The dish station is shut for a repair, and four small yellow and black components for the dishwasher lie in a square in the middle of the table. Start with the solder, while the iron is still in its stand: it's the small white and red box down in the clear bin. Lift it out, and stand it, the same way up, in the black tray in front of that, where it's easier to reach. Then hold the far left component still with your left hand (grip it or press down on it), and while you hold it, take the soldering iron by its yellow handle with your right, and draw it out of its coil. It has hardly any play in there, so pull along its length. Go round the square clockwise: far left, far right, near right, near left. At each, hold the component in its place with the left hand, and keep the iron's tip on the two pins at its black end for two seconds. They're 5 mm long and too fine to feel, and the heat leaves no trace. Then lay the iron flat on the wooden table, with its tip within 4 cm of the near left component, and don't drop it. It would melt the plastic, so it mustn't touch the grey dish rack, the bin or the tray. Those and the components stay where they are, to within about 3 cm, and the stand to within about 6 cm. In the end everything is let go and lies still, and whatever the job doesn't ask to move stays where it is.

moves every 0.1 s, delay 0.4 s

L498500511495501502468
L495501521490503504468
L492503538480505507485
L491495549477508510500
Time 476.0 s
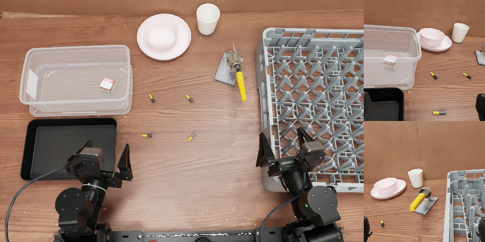C571 R557677308481505598597513518093 L451688301514521597598485490094

L490490562475512512500
L487488568475513513500
L485488572474514514500
L484489573474514514500
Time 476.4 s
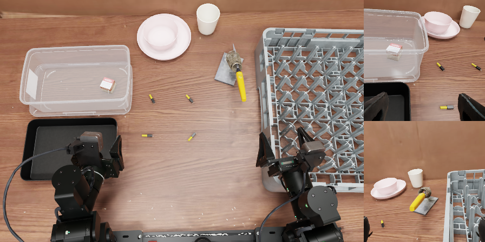C571 R557677308481505598597513518093 L449692308513540591599486492063

L483494573477513515500
L482503571479512515500
L486517557482511514500
L488526547486509512500
